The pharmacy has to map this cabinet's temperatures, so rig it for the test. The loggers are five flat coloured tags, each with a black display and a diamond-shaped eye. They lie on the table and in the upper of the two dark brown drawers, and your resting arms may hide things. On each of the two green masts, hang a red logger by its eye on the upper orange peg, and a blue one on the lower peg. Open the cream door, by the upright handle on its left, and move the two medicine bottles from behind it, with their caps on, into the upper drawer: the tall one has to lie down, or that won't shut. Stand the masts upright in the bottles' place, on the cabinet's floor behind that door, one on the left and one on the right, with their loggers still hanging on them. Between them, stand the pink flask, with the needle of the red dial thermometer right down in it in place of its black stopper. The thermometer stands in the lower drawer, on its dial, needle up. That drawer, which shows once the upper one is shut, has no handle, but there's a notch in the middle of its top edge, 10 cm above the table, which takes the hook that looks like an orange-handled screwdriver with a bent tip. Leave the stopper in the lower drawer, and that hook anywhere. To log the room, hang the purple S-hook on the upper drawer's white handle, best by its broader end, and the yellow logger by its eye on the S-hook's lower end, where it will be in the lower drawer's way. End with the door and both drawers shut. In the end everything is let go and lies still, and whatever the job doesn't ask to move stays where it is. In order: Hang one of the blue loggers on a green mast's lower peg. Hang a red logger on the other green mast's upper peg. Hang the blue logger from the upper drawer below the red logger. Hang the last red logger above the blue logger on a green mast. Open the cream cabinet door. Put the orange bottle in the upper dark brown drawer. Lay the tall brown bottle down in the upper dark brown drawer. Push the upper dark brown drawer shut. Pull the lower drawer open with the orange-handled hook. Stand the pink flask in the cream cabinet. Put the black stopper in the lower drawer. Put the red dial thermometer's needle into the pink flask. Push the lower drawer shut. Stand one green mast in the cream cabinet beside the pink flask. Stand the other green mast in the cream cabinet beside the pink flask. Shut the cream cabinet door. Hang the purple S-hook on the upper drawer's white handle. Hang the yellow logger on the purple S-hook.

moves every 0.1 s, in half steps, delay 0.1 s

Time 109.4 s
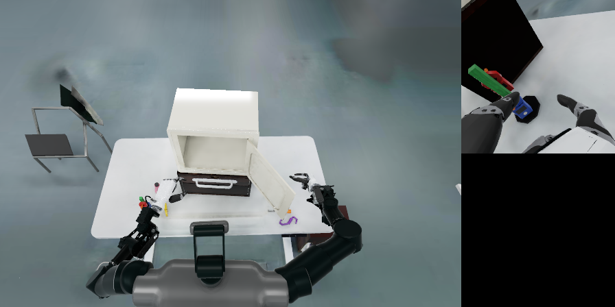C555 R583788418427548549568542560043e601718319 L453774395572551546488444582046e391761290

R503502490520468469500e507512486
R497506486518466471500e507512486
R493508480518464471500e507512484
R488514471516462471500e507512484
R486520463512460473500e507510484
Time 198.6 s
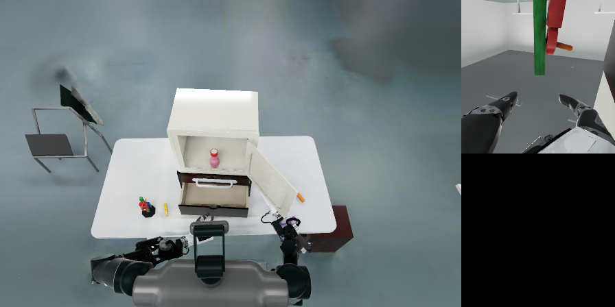C555 R555774406536486592407501536047e561774285 L482794369546466582557582502021e391758303

L503506562
L504504570
L504500576
L504498576
L503496548
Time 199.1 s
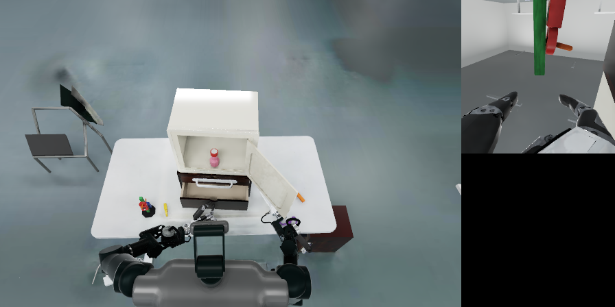C555 R555774406536486592407501536047e561774285 L483796385546466582558582502021e396759310

L503494548
L505498560
L504494566
L503494556
L502494542
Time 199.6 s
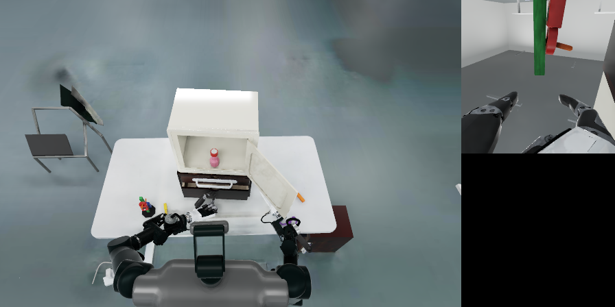C555 R555774406536486592407501536047e561774285 L484796398546466582557582502021e402759318

L502494532
L503496522
L501496514
L500490500
L501484490
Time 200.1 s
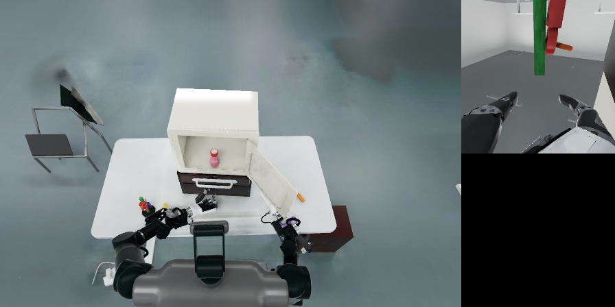C555 R555774406536486592407501536047e561774285 L484796404546466582557582502021e405758321

L497476478
L496470468
L496474472
L495482480
L495492490
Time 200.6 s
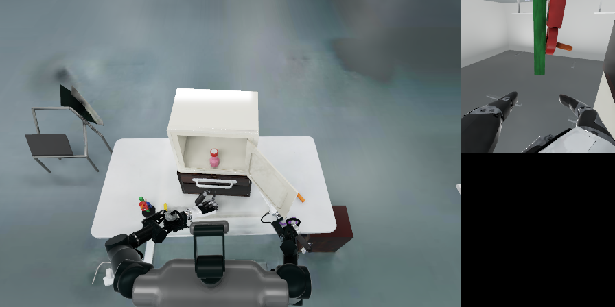C555 R555774406536486592407501536047e561774285 L484790398546465582558582503021e400757318

L496498498
hold
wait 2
L496498500498498498500e498502496
L490498497492494492500e497508486
L480498491485490481500e496516470
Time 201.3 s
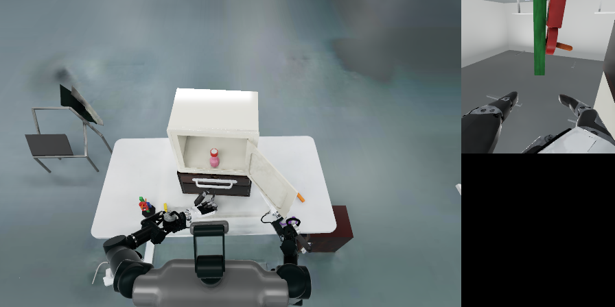C555 R555774406536486592407501536047e561774285 L483789397544466583559581502021e398757316

L469498488478486471500e495524454
L455498487472480462500e493528438
L439496485470476456500e494528426
L423492482471472452500e495526414
L401490480473468450500e495520404
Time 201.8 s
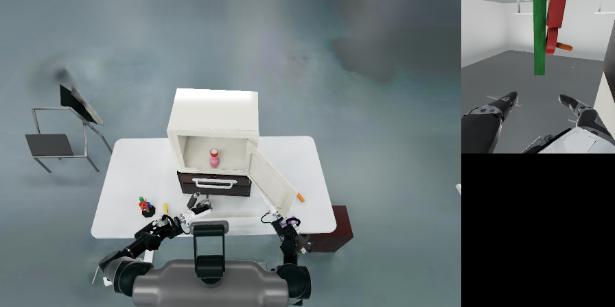C555 R555774406536486592407501536047e561774285 L471787395519475595581558499021e397762302

L385488476477466451500e498512398
L369486471481464453500e500504396
L360482464486464457500e502496396
L356480456490464463500e504488400
L361476450494466470500e505480406
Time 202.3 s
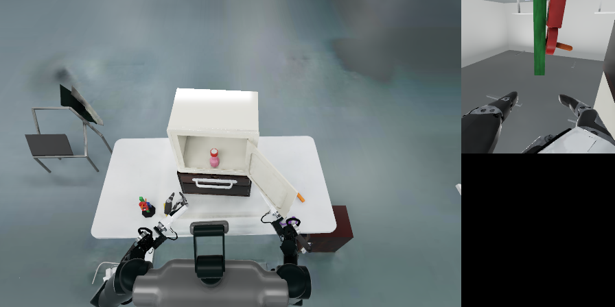C555 R555774406536486592407501536047e561774285 L438782389481492598596521520021e396764278

L371472449497470474500e507476416
L389472450501476480500e508476428
L410474453501480488500e509476442
L434478462500484492500e506480456
L463486478500492494500e503488474
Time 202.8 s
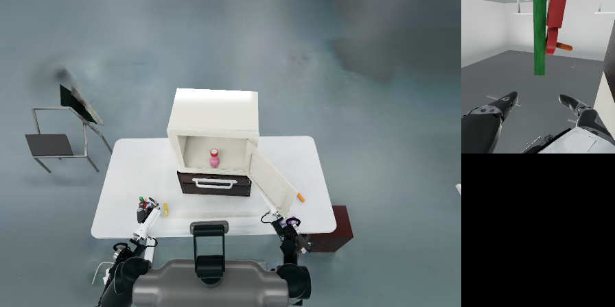C555 R555774406536486592407501536047e561774285 L408775377458498591591503542021e398759260

L488494491e503496490
hold
hold
hold
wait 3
L496506506502500500515
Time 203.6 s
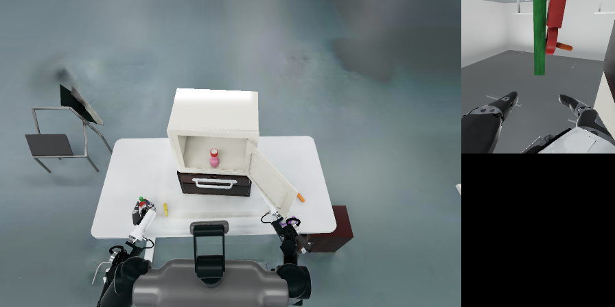C555 R555774406536486592407501536047e561774285 L405773376456499590590501544021e398758257

L493514512502500500515
L489526523500500502509
L486532531
L488526527
L493518520
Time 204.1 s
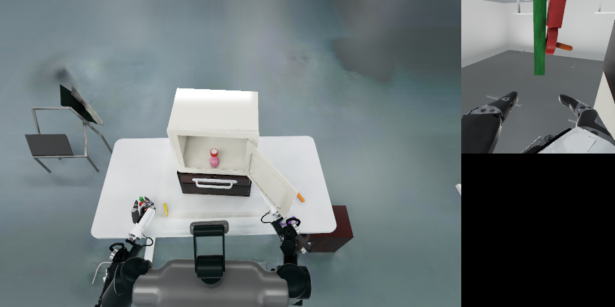C555 R555774406536486592407501536047e561774285 L403778380456498590590502544032e398760262

L497510510500502500464
L500504504500502500464
L500502502500500500491e508506502
L500502502500500500490e508506500
L500502502500500500490
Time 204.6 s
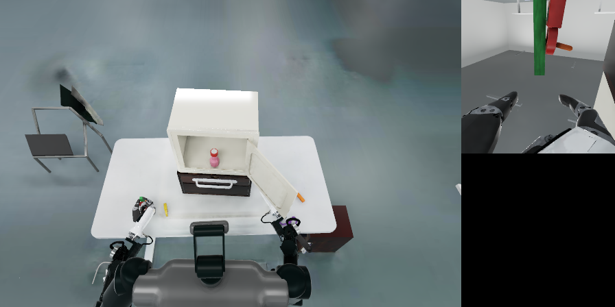C555 R555774406536486592407501536047e561774285 L402780382456498590590502544014e398761264

L500502502500500500490
L498492502
L498484500
L500462500
L500446500
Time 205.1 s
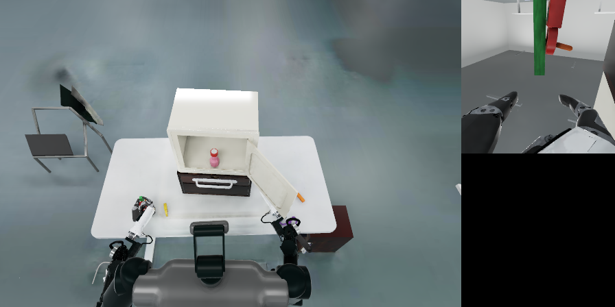C555 R555774406536486592407501536047e561774285 L402778382456499590590501544014e398761264

L500438500
L500438500
L502438500
L502440500
L502454500
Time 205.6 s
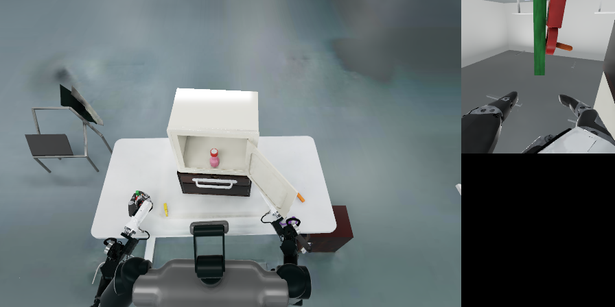C555 R555774406536486592407501536047e561774285 L402764382456499590590501544015e396758261

L500468500e480482501
L500484502e484486501
L502494502
hold
L502496500
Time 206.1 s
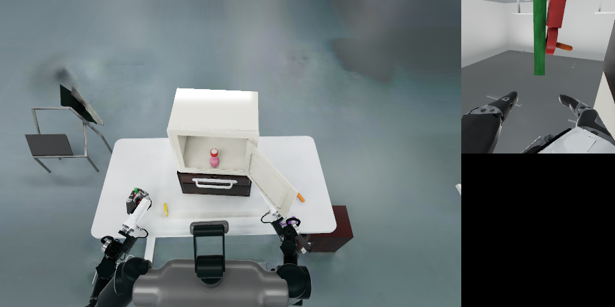C555 R555774406536486592407501536047e561774285 L402759382456498590590501544015e393756261

L502496500
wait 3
L508496504500502500490e498500506
L531486518502506496490e495506520
L564468532504514492490e494514540
L598452541507522488490e493520558
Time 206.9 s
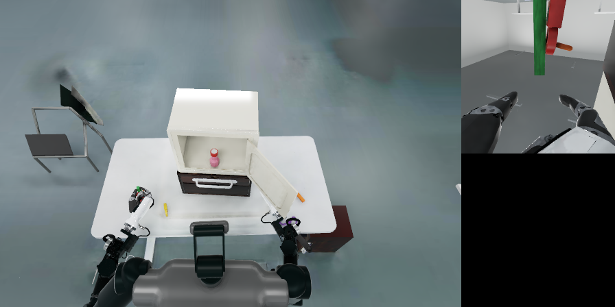C555 R555774406536486592407501536047e561774285 L406757384459499591591500541015e392756264

L624438543509528486490e492520574
L644426536509532488490e491518586
L659418525506538492490e493512596
L666418507506542496490e494504602
L665420487506542500490e496494602
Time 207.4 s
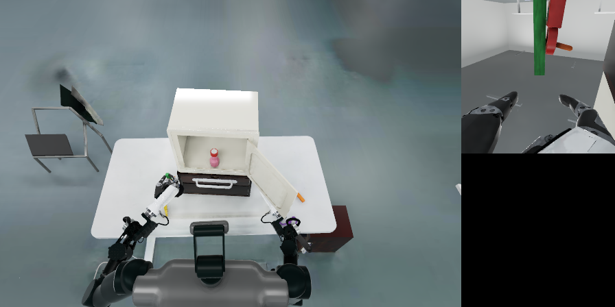C555 R555774406536486592407501536047e561774285 L442742392485499599598489514015e391760283

L656430469504542504490e499486598
L641442456504540508490e501480590
L619456451503536512490e502476580
L595470451503530512490e502476566
L566480462503520510490e503480548
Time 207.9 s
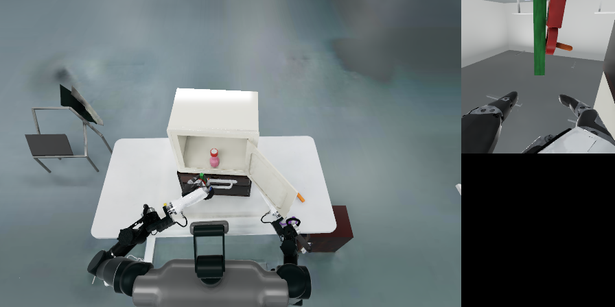C555 R555774406536486592407501536047e561774285 L478730382520499598598495480015e390757304

L537488476502512508490e502488528
L515492491502506504490e501494512
L504496498
hold
hold
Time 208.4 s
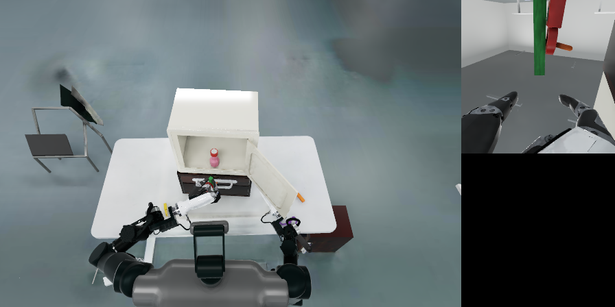C555 R555774406536486592407501536047e561774285 L485728378528499596596500472015e391755311

hold
L491490516502494500490e506504504
L469470546506476502490e519508517
L442448577506460504490e536512532
L425436582502454500490e544512540
L424440568498458494490e544508538
L450460539496474494490e531504526
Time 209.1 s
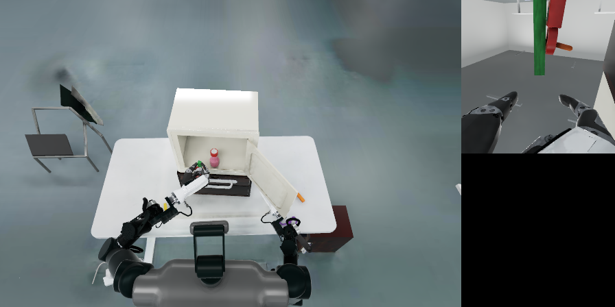C555 R555774406536486592407501536047e561774285 L471718393499498600600503501015e397756316

L481482515498490496490e515502513
L498494504
hold
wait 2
L500498508500498500490
L499498516500496500490
